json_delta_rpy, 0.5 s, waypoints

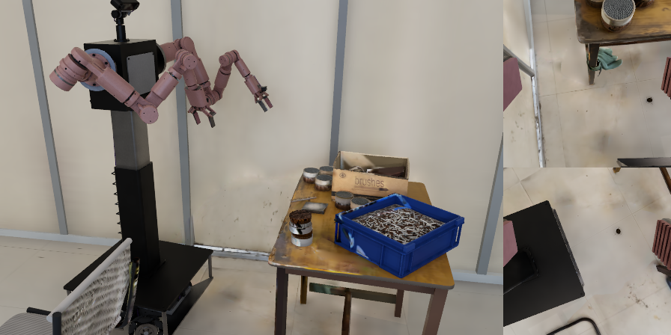R 389 4 348, 13 33 -93, 94 -35 1, 81. L 551 442 336, 58 0 -82, -1 -100 0, 81. Base. Camera 1190 -1770 856, -30 89 -34, 95 32 0

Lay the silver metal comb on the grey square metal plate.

{"right": {"position": {"x": 0.2, "y": 0.2, "z": 0.0}, "rotation": {"roll": -0.1, "pitch": -0.2, "yaw": -0.1}}, "left": {"rotation": {"roll": 0.3, "pitch": 0.3, "yaw": 0.3}}, "base": {"forward": 24.5, "left": 4.4, "turn_left": 0.0}}
